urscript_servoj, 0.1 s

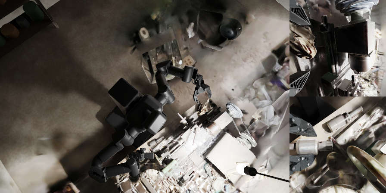R joints -129 -102 134 -154 -122 69 -41, 186 -222 79, 14 23 -96, 67 -74 -8, 43. L joints 42 30 82 -149 40 66 -61, 272 436 239, 75 -32 -58, -40 -92 -1, 108. Camera 129 -157 1828, -16 18 -97, 74 68 0
servoj([-2.2447, -1.7736, 2.3464, -2.6922, -2.1324, 1.2023, -0.7195]) # right
rq_move(153) # right
servoj([0.7374, 0.5234, 1.4304, -2.5921, 0.6955, 1.1574, -1.0564]) # left
rq_move(0) # left

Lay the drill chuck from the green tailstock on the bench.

servoj([-2.0552, -1.8090, 2.3398, -2.7302, -1.8733, 1.0980, -0.6635]) # right
rq_move(255) # right
